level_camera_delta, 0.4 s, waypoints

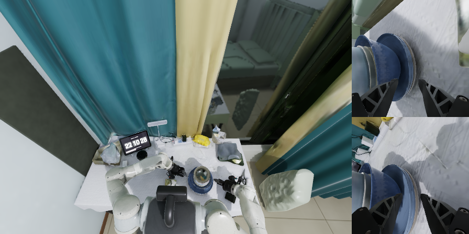R 302 1156 341, -56 63 54, 69 71 -11, 34. L 54 1141 385, 65 74 -19, -73 67 13, 34. Camera 1219, -1 75 66, 100 1 0

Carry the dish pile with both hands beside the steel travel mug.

R469537502499500500501 L541552492499500500499
